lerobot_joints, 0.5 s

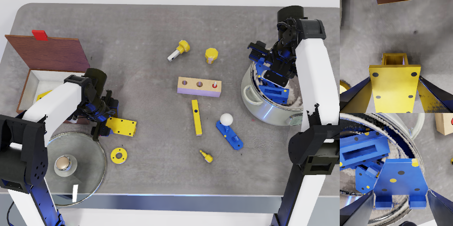R joints 2 123 126 -74 0 -153, 484 -293 172, 27 0 -96, 42 90 12, 64. L joints -12 112 75 -51 15 -92, 342 183 27, -4 -26 -97, 98 -17 0, 52. Camera 2 1 882, 41 0 -91, 1 -100 1
{"right_j1.pos": 2.2, "right_j2.pos": 122.6, "right_j3.pos": 126.0, "right_j4.pos": -74.5, "right_j5.pos": -0.3, "right_j6.pos": -152.9, "right_grip.pos": 73, "left_j1.pos": -12.1, "left_j2.pos": 111.8, "left_j3.pos": 75.5, "left_j4.pos": -50.8, "left_j5.pos": 14.7, "left_j6.pos": -92.5, "left_grip.pos": 59}

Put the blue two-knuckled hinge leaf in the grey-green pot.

{"right_j1.pos": -4.2, "right_j2.pos": 124.9, "right_j3.pos": 124.4, "right_j4.pos": -70.5, "right_j5.pos": 0.2, "right_j6.pos": -158.8, "right_grip.pos": 26, "left_j1.pos": -12.1, "left_j2.pos": 111.8, "left_j3.pos": 75.5, "left_j4.pos": -50.8, "left_j5.pos": 14.7, "left_j6.pos": -92.5, "left_grip.pos": 12}
